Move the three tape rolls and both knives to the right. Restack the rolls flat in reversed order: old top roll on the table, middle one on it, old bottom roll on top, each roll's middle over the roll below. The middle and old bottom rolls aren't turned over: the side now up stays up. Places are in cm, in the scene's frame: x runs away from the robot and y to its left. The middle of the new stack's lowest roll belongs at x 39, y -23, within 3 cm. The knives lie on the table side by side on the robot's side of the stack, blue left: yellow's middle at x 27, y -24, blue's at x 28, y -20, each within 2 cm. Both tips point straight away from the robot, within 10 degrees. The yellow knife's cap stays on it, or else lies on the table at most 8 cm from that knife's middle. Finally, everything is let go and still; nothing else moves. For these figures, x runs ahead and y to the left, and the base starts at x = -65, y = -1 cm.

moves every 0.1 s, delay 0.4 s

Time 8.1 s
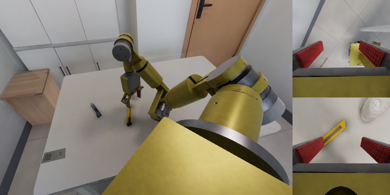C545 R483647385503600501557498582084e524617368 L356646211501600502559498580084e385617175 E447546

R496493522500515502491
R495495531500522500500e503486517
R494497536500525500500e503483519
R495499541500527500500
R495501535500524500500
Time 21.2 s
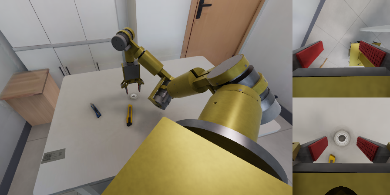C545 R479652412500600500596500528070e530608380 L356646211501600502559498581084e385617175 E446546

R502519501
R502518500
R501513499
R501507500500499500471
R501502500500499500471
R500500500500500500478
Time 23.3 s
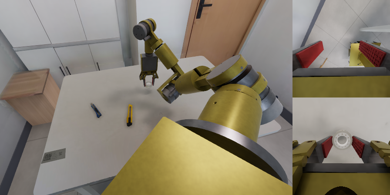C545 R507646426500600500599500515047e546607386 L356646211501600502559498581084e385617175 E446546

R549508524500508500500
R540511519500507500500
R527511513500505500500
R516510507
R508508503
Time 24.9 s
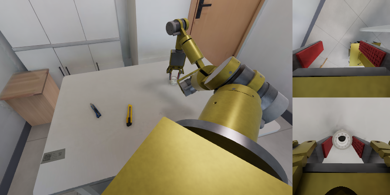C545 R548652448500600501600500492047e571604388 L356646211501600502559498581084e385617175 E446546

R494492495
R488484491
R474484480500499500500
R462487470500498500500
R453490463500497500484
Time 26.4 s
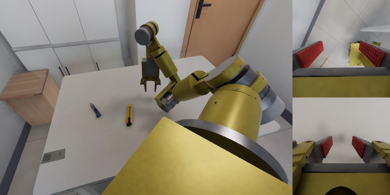C545 R506644409501600500600499496049e539615378 L356646210501600502559498581084e385617175 E446546

R468508461
R478510474
R487511484499498500500
R495506492
R499501498
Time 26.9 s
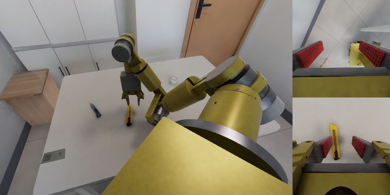C545 R481647381500600500600500501049e521619362 L356646210501600502559498581084e385617175 E446546

hold
hold
R501510500
R502520499
R503519499
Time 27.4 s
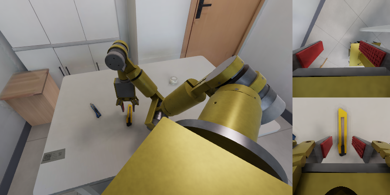C545 R476650375500600500600500503049e519621357 L356646210501600502559498581084e385617175 E446546

R502515500
R501510500
R501506500
R500504500500499500470
R500502500500499500470
R501500500500500500478
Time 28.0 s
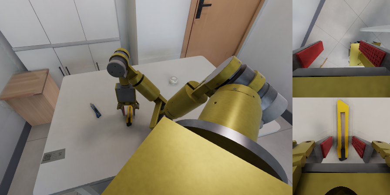C545 R476657374499600499600501503049e523625356 L356646210501600502559498581084e385617175 E446546

R500500500500500500493
R500500500500500500493
R500500500500500500493
R502493503
R505486506
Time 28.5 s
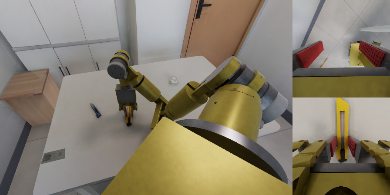C545 R476659374499600499600501503028e524625356 L356646210501600502559498581084e385617175 E446546

R515483519500499500490
R525481530500498500490
R536483539501498500490
R544487544501497500490
R551490543500497500490
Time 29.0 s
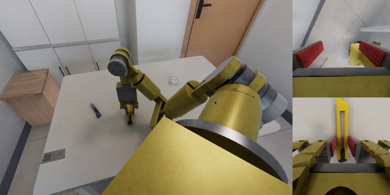C545 R479656376500600499600500504028e524624358 L356646210501600502559498581084e385617175 E446546

R554493541500497500490
R557496537501497500490
R561499533500497500490e556494517
R563502528500497499490e559494512
R565503524501498499490
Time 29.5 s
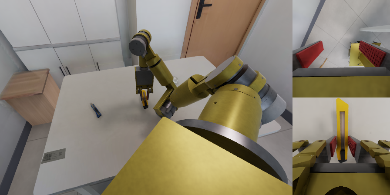C545 R498648396500600499599500510028e535619371 L356646210501600502559498581084e385617175 E446546

R566506518501498500490
R566510513500497500490
R556513509
R547515505500499499490
R531514502e531500487
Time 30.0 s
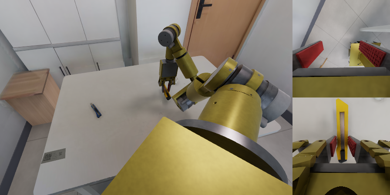C545 R534648413500600500598500519028e566617378 L356646210501600502559498581084e385617175 E446546

R517513500e524499490
R510510499
R504508499
R501506500
R501504500e508497499
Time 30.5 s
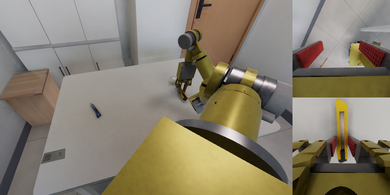C545 R556654417500600501597500522028e585618371 L356646210501600502559498581084e385617175 E446546

R500502500e508497500
hold
hold
hold
R500500500500500500514
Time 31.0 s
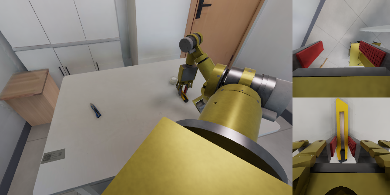C545 R559658417500600500597500522028e589618369 L356646210501600502559498581084e385617175 E446546

R500500499500500500513
R500500500500500500511
hold
R494492499500499500500
R487484498
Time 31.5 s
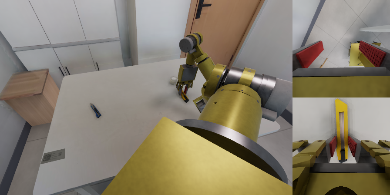C545 R559658417500600500597500522032e590618369 L356646210501600502559498581084e385617175 E446546

R469482498500497500500e488489519
R455483497500495500500e481488523
R446485495500494500507
R437487494500494500507
R435490492501494501506
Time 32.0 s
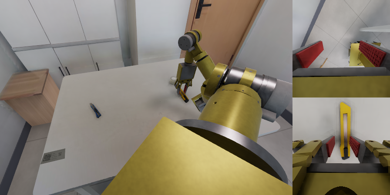C545 R555655416501600499597500523037e587616372 L356646210501600502559498581084e385617175 E446546

R436492491501493501500
R436493490500493500500
R435493489500494500500
R435495488500494500500
R435496487500493500500
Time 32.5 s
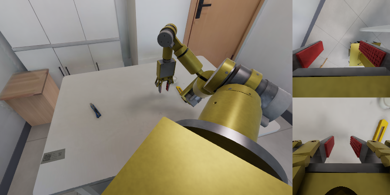C545 R527648413501600500595499532041e572610383 L356646210501600502559498581084e385617175 E446546

R436496485500493500500
R436497484500494500500
R436498483500494501500
R437499482500493501500
R438500481500493500500
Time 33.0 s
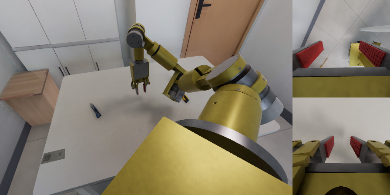C545 R489646406501600500590499544041e544603388 L356646210501600502559498581084e385617175 E446546

R438500480500494500500
R439502479500493500500
R440503478500493500500
R448504480500495500500
R457505482500495500500
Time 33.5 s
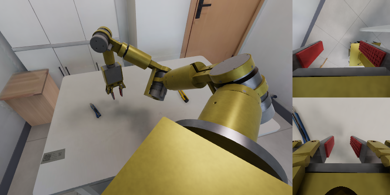C545 R458646397500600499585500553041e520596384 L356646210501600502559498581084e385617175 E446546

R471507487500497500500
R483508492500499499500
R492505496
hold
hold
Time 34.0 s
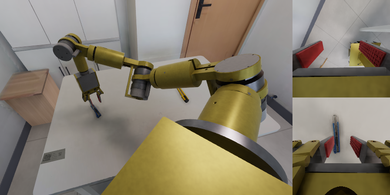C545 R426649386500600499578501562041e498582372 L356646210501600502559498581084e385617175 E446546

hold
R502509502500499500500
R503518504
R503518502
R501515500
R500510500
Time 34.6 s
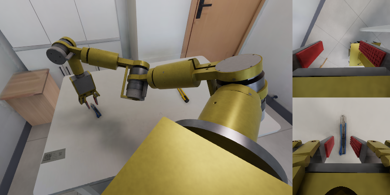C545 R423651384500600499578500563041e494580369 L356646210501600502559498581084e385617175 E446546

R501506500
R500503500500499500471
R500502500500499500471
R500500500500500500479
R500500500500500500494
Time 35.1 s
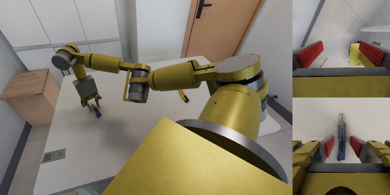C545 R424658385500600499577500563041e496583369 L356646210501600502559498581084e385617175 E446546

R500500500500500500494
R500500500500500500493
hold
R504494501
R507488502
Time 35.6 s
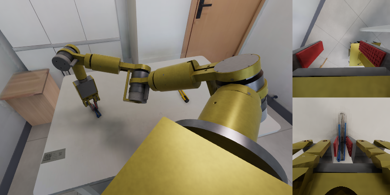C545 R424658385500600499577500564019e496583369 L356646210501600502559498581084e385617175 E446546

R520486506500502500504
R533484509500504501500
R545487513500505501490
R555489516500505500490
R558492517500505500504
R559494518501506500500
R560496518500506500500
